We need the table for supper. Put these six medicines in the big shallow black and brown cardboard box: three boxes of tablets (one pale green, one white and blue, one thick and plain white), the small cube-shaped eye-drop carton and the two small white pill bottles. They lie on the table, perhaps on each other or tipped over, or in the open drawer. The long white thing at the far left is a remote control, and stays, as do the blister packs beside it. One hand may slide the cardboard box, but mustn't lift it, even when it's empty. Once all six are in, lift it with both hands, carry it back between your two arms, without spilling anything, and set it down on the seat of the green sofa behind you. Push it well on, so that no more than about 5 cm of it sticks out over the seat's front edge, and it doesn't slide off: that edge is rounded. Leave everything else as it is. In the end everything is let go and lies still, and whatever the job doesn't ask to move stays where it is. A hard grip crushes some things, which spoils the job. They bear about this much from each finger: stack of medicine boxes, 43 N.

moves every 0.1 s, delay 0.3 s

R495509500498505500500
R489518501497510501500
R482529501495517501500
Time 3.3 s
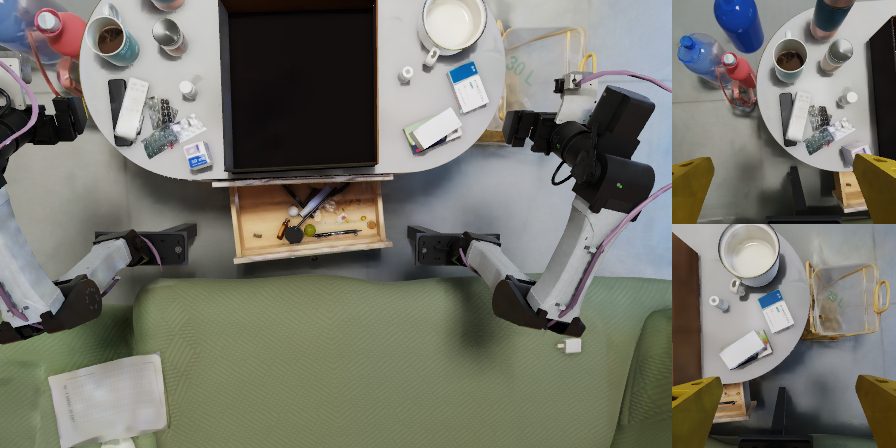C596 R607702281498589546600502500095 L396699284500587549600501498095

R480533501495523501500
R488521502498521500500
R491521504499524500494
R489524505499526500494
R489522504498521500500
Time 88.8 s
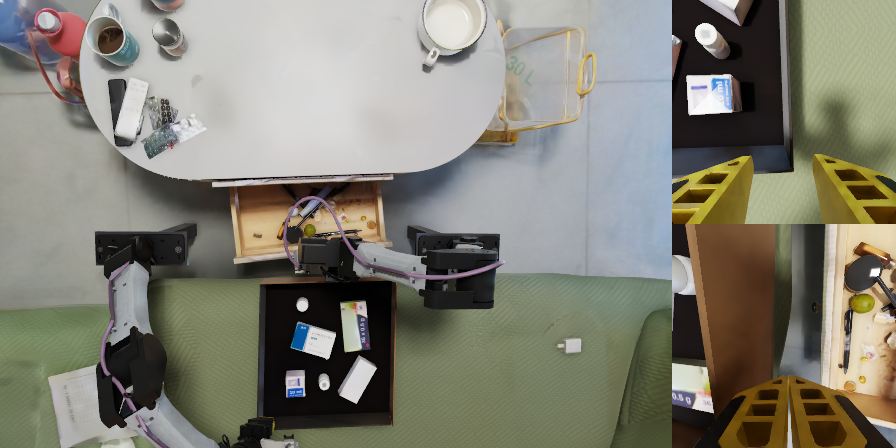C596 R520784195486593465492534594000 L485753110539590480498479402040

R502501465492499499500
R503500463491499499500
R503499463491499499500
R502498465491499499500
R502498467492498499500
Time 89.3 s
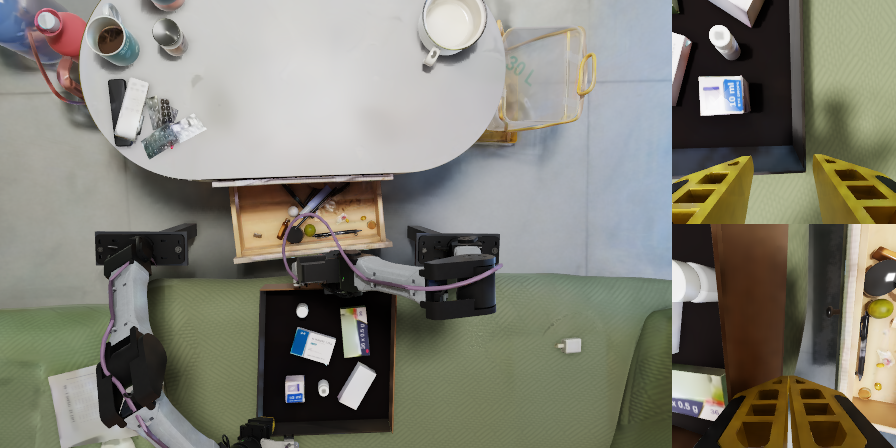C596 R519784187485593465493534594000 L485753110539590480498479402040

R501498470492498499500
R501498475492498499500
R500497476491498500500
R499497476491498500500
R499496474491497500500
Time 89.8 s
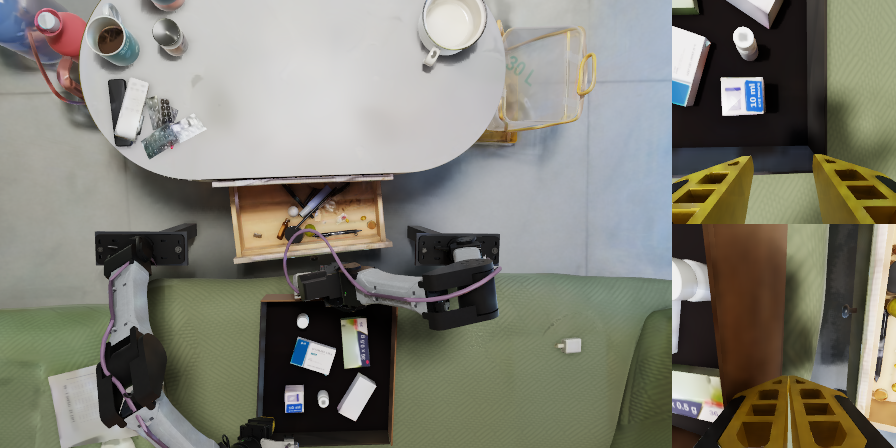C596 R520784181486593466494534594000 L485753110539590480498479402040

R499496472491497500500
R499496473491497500500
R498496476491497500500
R498496479491497501500
R497496481491497501500
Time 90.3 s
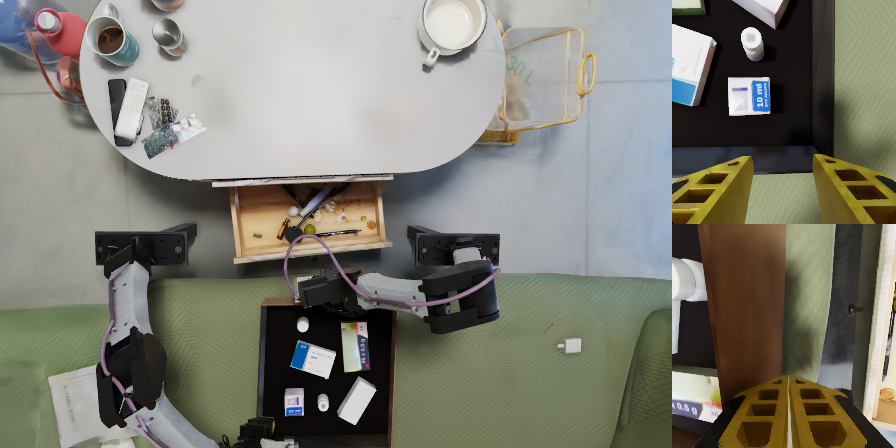C596 R520784178486593466495534594000 L485753110539590480498479402040

R497496481491497501500
R497496481491497501500
R498497482492497500500
R499497485492497500500
R500498488494498499500
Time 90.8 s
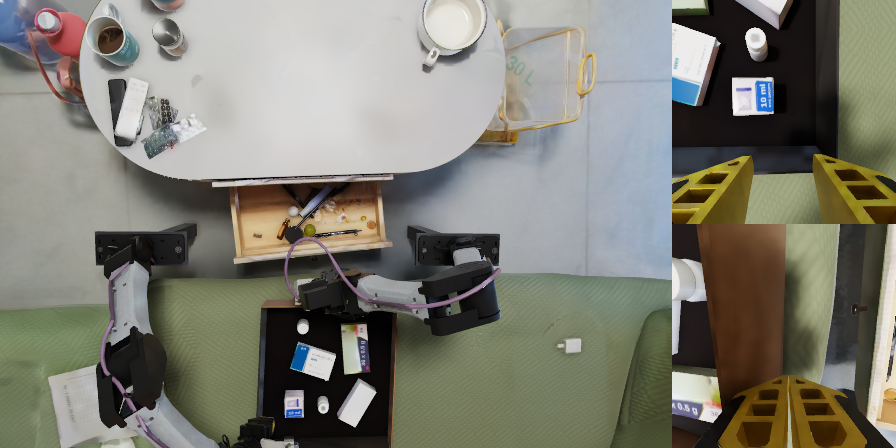C596 R520784177486593465495534594000 L485753110539590480498479402040

R500499492496498499500
R501500496
R501500498
hold
R502501501
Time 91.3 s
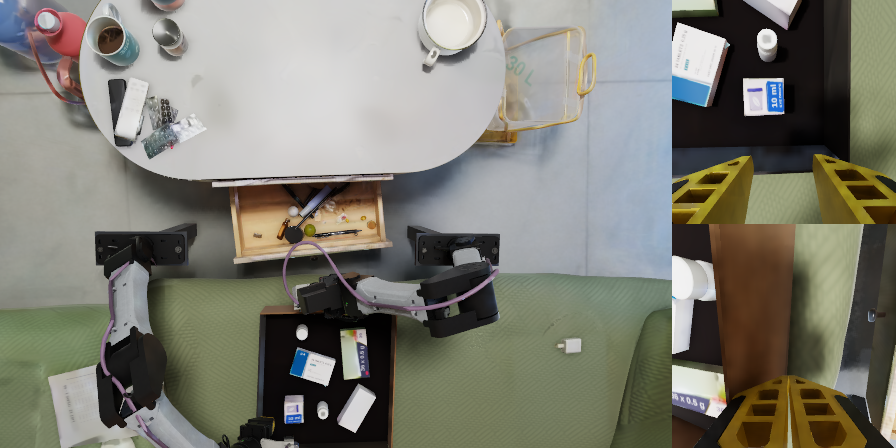C596 R519783173486590459493540591000 L485753110539590480498479402040

R502501501
R502501501
R502501501
R501501501
R502501501
hold
R501501501
R501501501
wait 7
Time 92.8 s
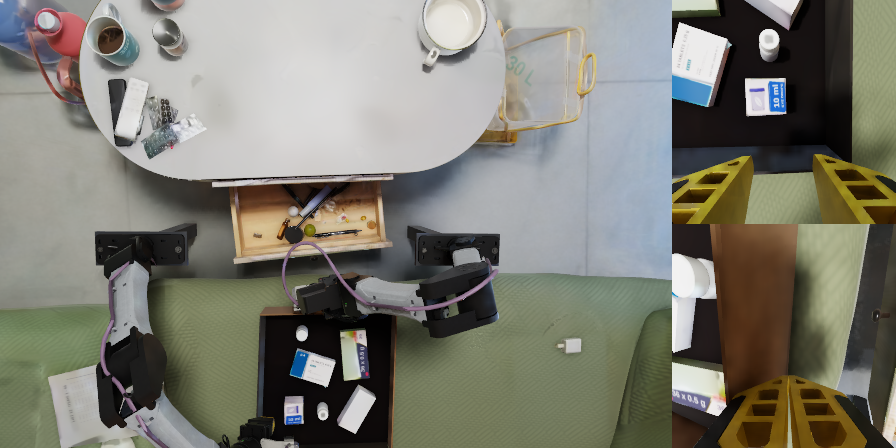C596 R519783173486590459492541591000 L485753110539590480498479402040

R500495512
R499490522
R498473531
R496456535
R496448529500501503500
R499450522
R506470514
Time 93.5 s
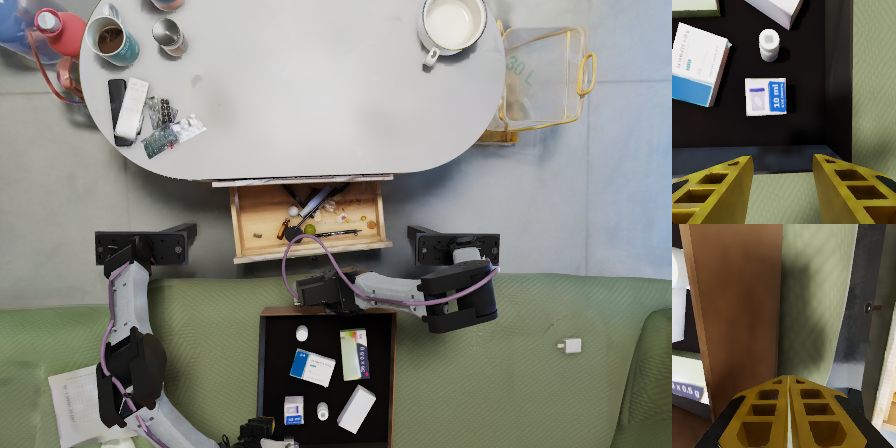C596 R520781178489590459493541591000 L485753110539590480498479402040

R509486510
R508495507
R504495506
R501494506
R499494506
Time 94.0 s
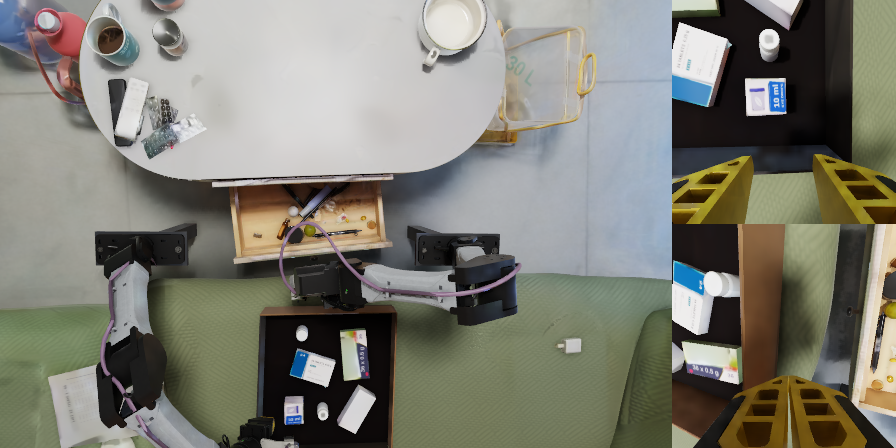C596 R519768183487590459491541591000 L485753110539590480498479402040

R499494505
R499495503
R500498501
hold
hold
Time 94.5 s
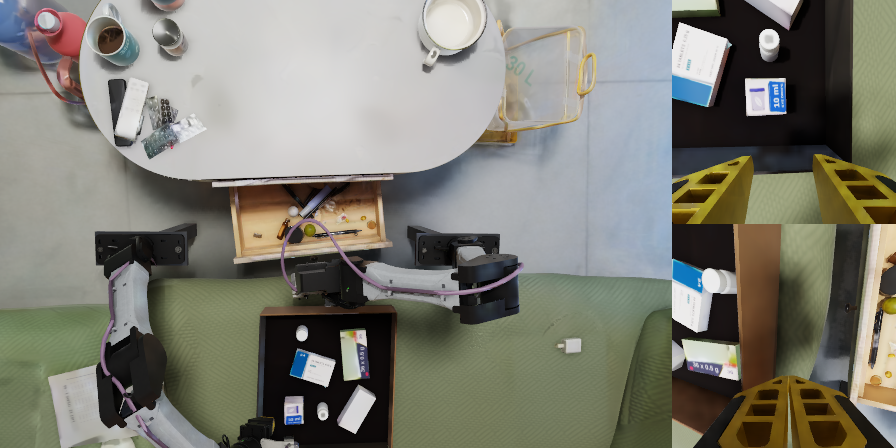C596 R519766184487590459492541591000 L485753110539590480498479402040

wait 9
R499500500500500500540
R500500500500500500540
R500500500500500500522
hold
hold
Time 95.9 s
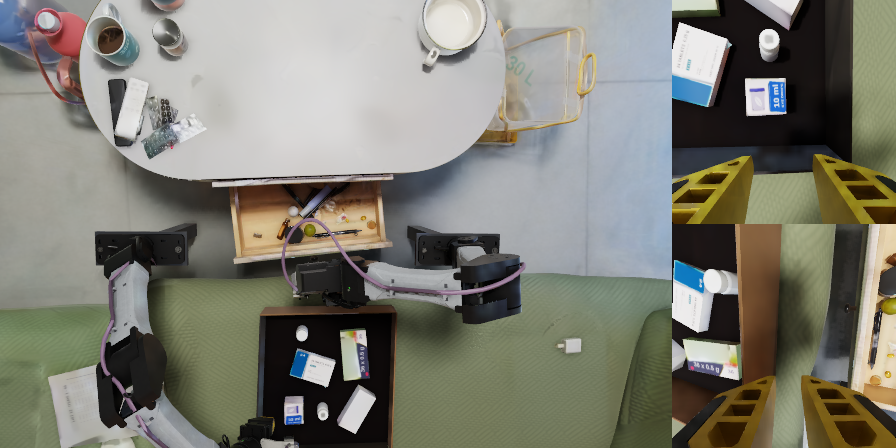C596 R520766184487590459492541591040 L485753110539590480498479402040

hold
hold
hold
hold
hold
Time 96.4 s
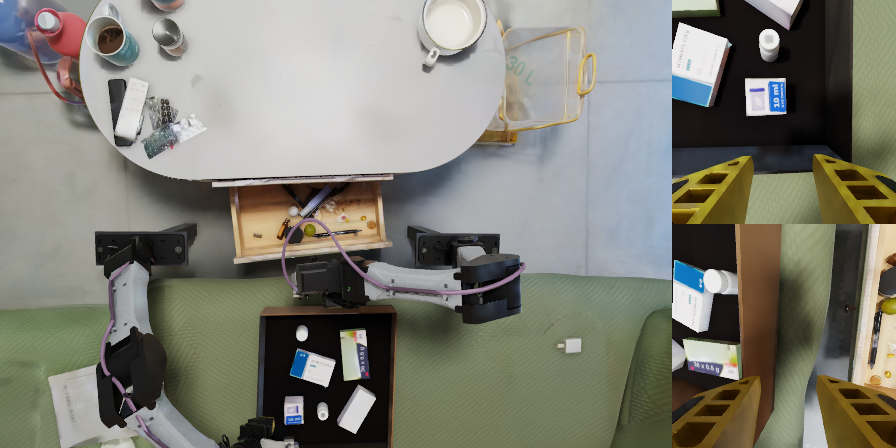C596 R520766184487590459492541591040 L485753110539590480498479402040

hold
hold
hold
hold
hold
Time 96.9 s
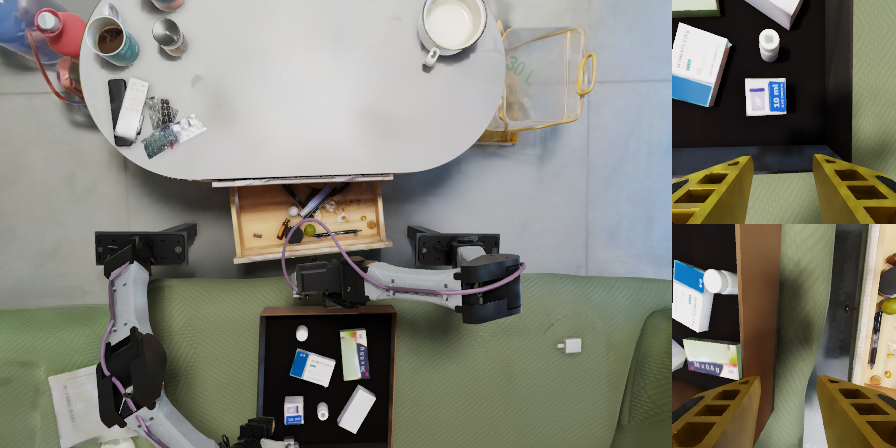C596 R520766184487590459492541591040 L485753110539590480498479402040

hold
hold
hold
hold
hold
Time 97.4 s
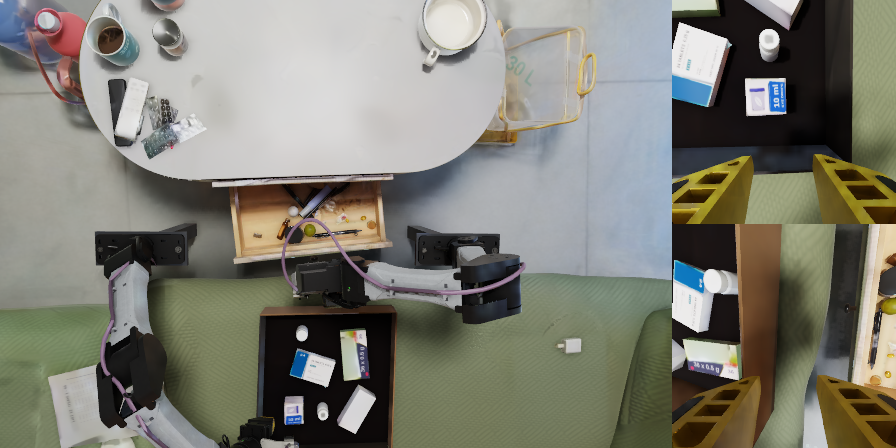C596 R520766184487590459492541591040 L485753110539590480498479402040

done
